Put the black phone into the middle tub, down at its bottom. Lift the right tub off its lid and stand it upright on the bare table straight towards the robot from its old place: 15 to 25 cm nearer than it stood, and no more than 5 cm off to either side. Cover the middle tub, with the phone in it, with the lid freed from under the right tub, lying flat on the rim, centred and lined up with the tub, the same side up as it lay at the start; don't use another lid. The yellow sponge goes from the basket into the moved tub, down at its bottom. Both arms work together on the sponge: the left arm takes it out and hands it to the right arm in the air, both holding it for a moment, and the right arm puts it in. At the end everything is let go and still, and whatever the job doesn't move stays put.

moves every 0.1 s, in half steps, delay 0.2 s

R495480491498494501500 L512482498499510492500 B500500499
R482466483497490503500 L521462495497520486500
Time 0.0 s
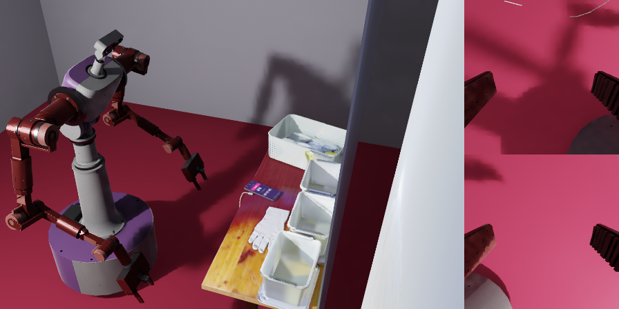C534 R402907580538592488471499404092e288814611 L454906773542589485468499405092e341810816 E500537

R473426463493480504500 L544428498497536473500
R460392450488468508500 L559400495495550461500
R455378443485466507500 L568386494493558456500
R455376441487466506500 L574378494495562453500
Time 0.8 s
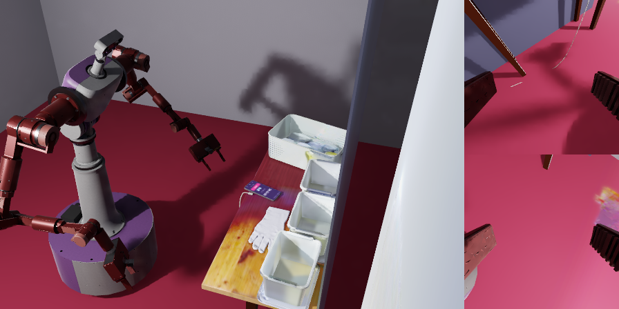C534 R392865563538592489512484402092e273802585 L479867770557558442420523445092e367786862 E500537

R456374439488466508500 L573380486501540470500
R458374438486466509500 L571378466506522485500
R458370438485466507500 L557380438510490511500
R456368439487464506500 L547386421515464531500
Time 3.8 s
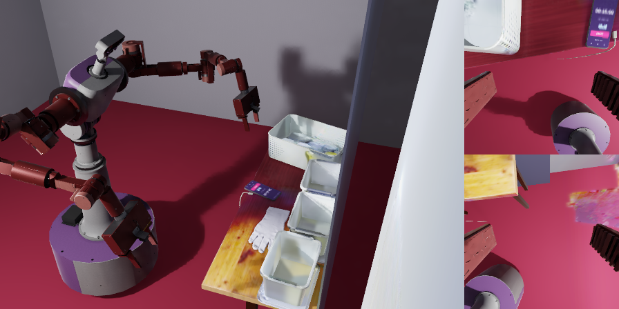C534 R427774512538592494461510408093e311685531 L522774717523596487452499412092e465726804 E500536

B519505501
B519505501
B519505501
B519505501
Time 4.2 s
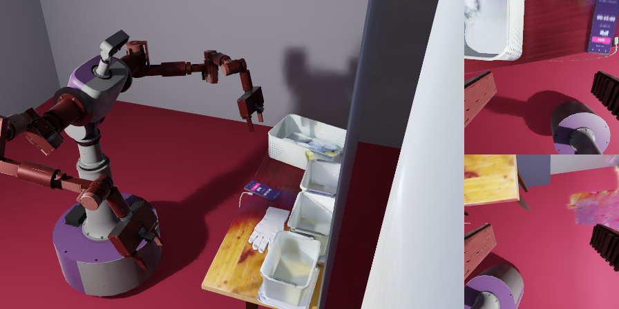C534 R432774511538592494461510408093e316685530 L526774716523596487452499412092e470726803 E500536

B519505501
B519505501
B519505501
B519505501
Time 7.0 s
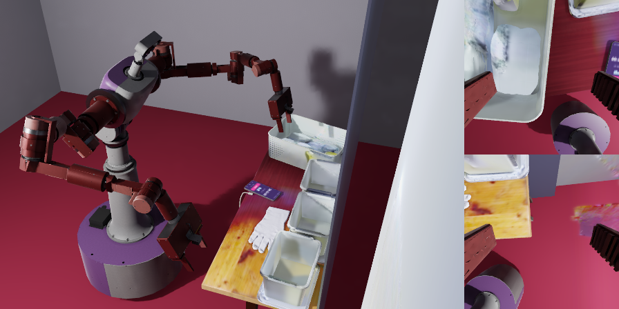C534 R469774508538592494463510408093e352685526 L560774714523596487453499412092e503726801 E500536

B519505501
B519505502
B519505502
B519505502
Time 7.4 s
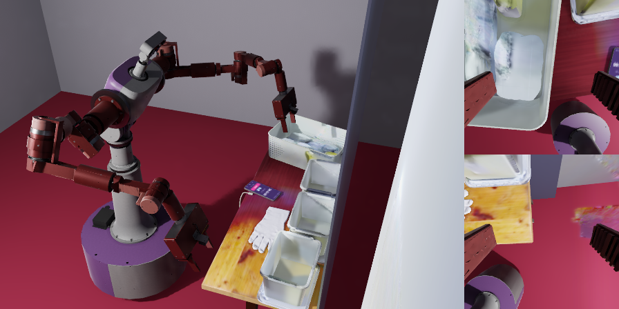C534 R474774508538592494463510408093e357685525 L565774714523596487453499412092e508726801 E500536

B519505501
B519505501
B519505501
B519505501
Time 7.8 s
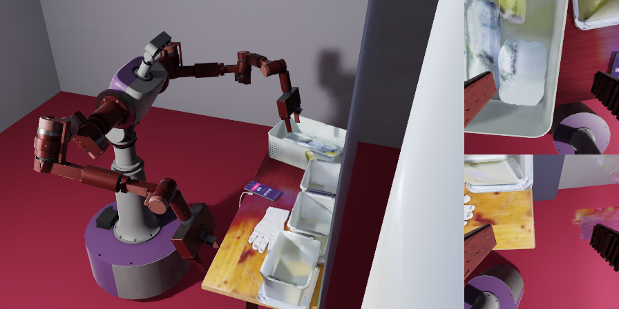C534 R479774508538592494463510408093e363685525 L570774714523596487454499411092e512726800 E500536

B519505501
B519505501
B520506501
B520506502
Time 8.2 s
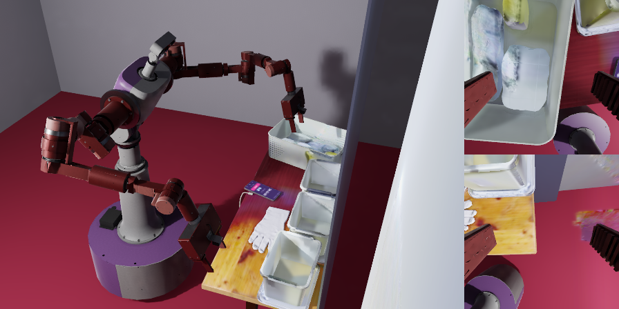C534 R485774507538592495463510408093e368685524 L575774714523596487454499411092e517726800 E500536

B520506502
B519505502
B519505501
B519505501
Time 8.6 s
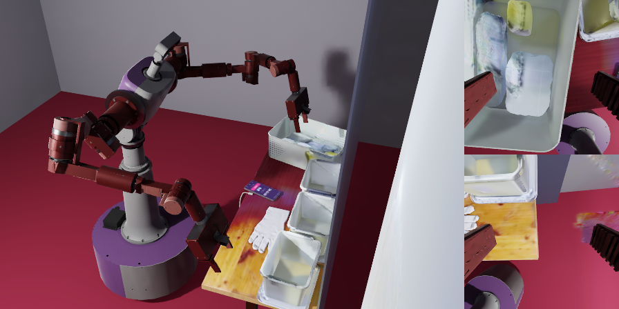C534 R490774507538592495463510407093e373685524 L580774714523596487454499411092e522726800 E500536

B519505501
B519505501
B519505501
B519505501
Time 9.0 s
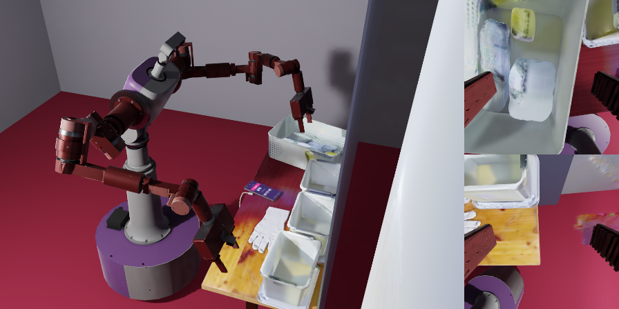C534 R495774507538592495463510407093e378685523 L585774714523596487454499411092e527726800 E500536

B519505502
B519505502
B519505501
B519505501
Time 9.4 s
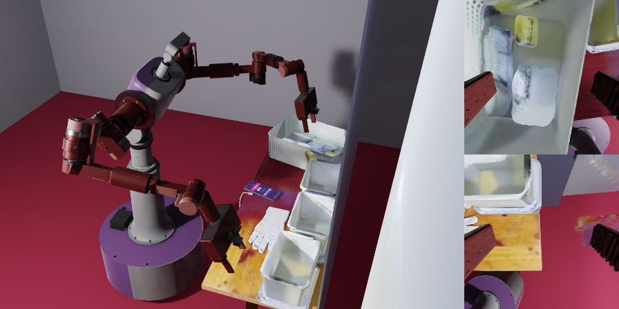C534 R501774506538592495464510407093e384685523 L590774714523596487454499411092e531726800 E500536

B520505501
B520505501
B520505501
B519505502
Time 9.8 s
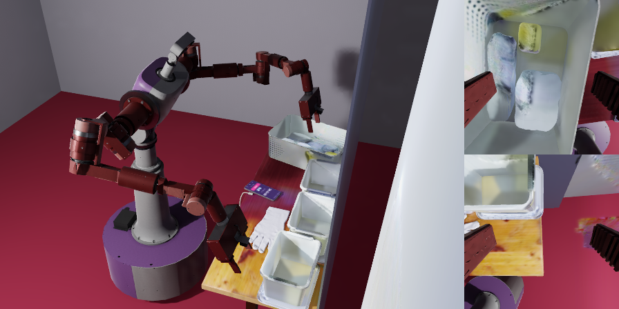C534 R506774506538592495464510407093e389685522 L595774714523596487454499411092e536726799 E500536

B519505502
B519505502
B519505501
B519505501
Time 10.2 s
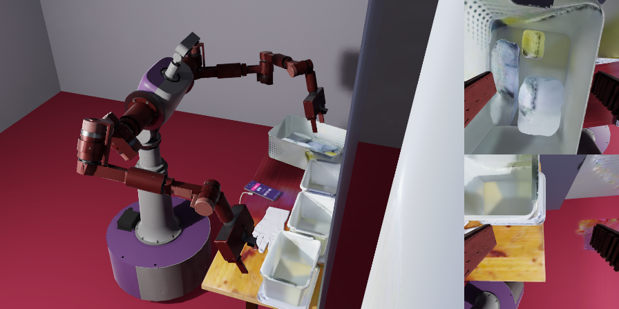C534 R511774506538592495464510407093e394685522 L599774714523596487455499411092e541726799 E500536

B519505501
B519505501
B519505501
B519505502
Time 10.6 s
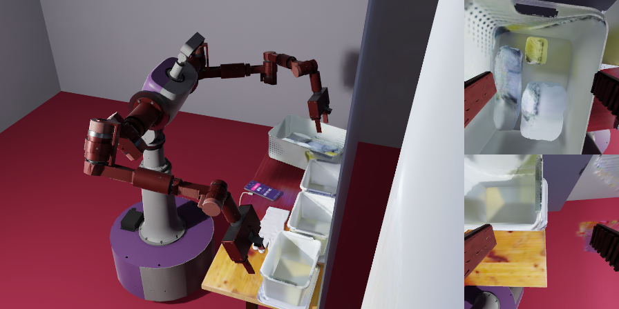C534 R516774506538592495464510407093e399685521 L604774714523596487455499411092e545726799 E500536

B519505502
B520505501
B520505501
B520505501
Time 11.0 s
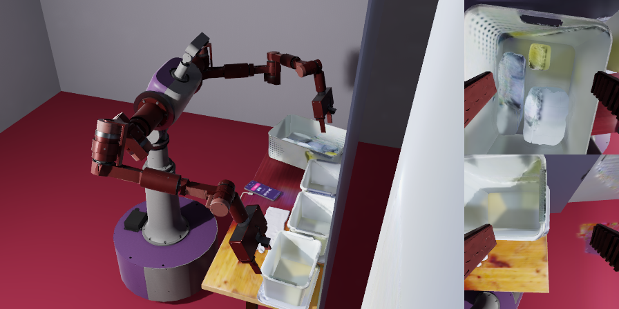C534 R522774506538592495464510407093e405685521 L609774714523596487455499411092e550726799 E500536

B519505501
B514504501
B509503501
B505503501
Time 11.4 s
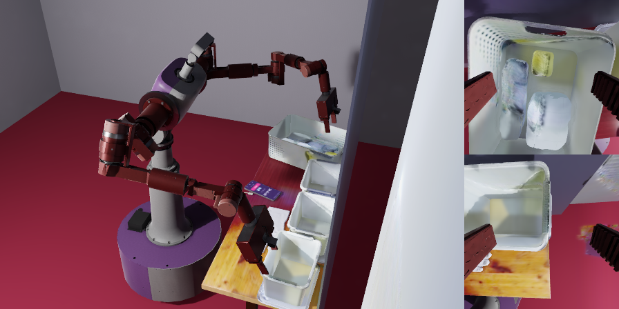C534 R527774505538592495465510407093e410685520 L614774713523596487455499411092e554726799 E500536

hold
hold
hold
hold
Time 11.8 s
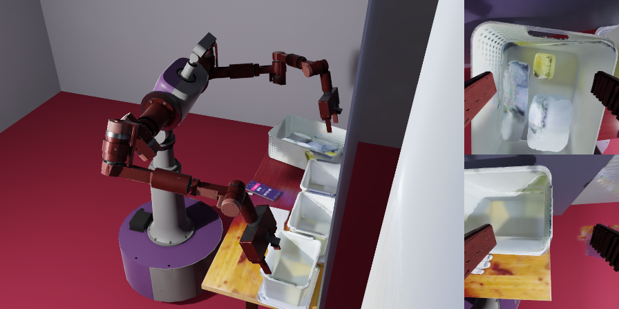C534 R529774505538592495465510407093e412685520 L616774714523596487455499411092e556726799 E498538

hold
E407571
E407571
E454526
E491502
hold
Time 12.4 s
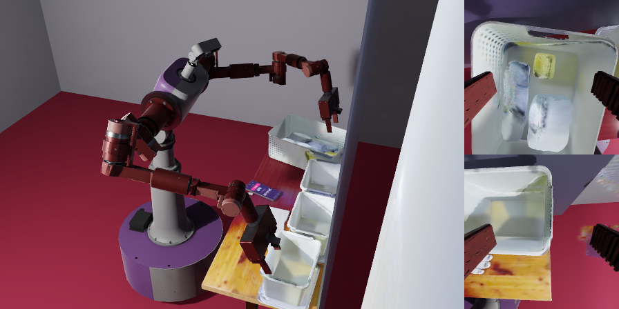C534 R529774505538592495465510407093e412685520 L616774714523596487455499411092e556726799 E483550

hold
R503512498500500500490
R507522496498502501490
R514546489498502501471
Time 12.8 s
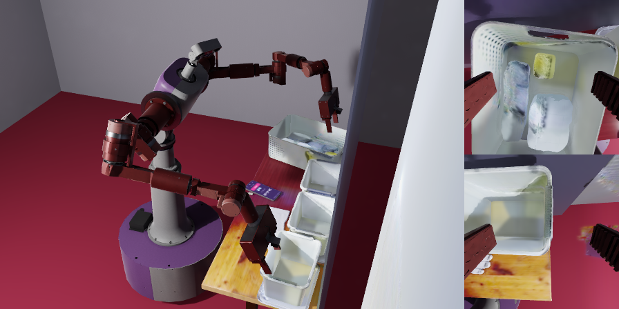C534 R529775505538592495465510407090e412686520 L616774714523596487455499411092e556726799 E482551

R522566483500502500473
R525578486500502500480
R528580489500500500486
R522564493501500502494
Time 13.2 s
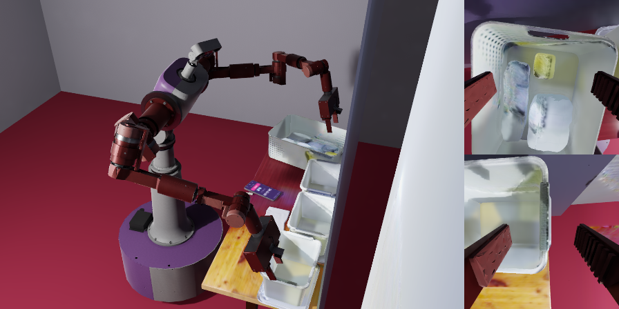C534 R533785503538592494463509407057e418688520 L616774714523596487455499411092e556726799 E482551

R515546497
R509526499
R504514500
R502506499500500500460
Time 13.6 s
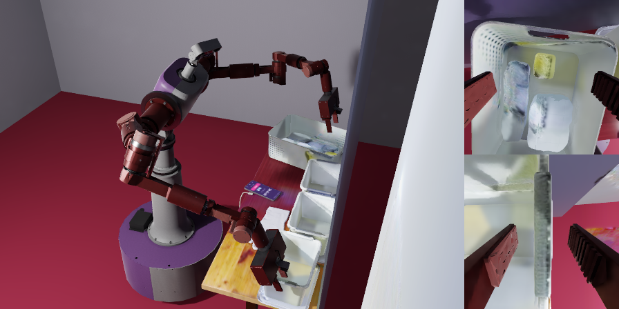C534 R537797501537593494463509408048e425692519 L616774714523596487455499411092e556726799 E482551

R500500500500500500460
R500498500500500500475
R500500500500500500490
hold
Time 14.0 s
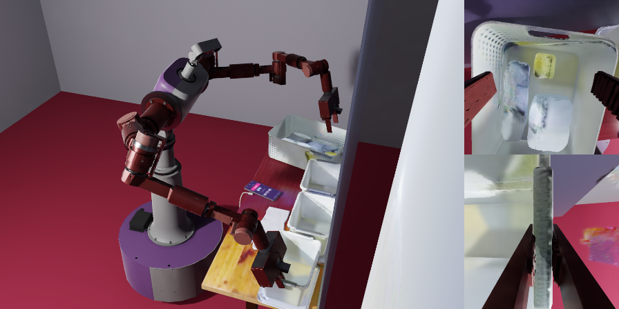C534 R538798501537593494463509408007e426693519 L616774714523596487455499411092e556726799 E482551

hold
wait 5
R498492501
R498482501
R494474509500490500499
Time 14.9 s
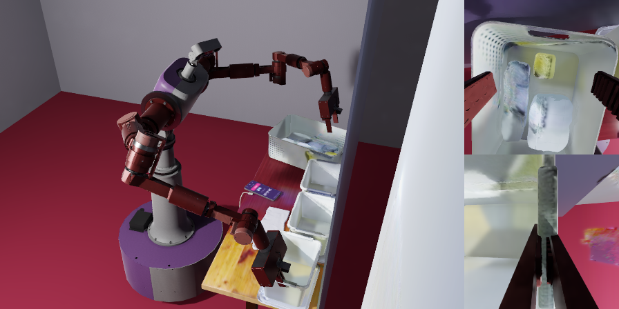C534 R538798502537593495463509408003e426693519 L616774714523596487455499411092e556726799 E482551

R489468516500482500499
R485476531500462500499
R481488544500442500499
R478496547502436499499
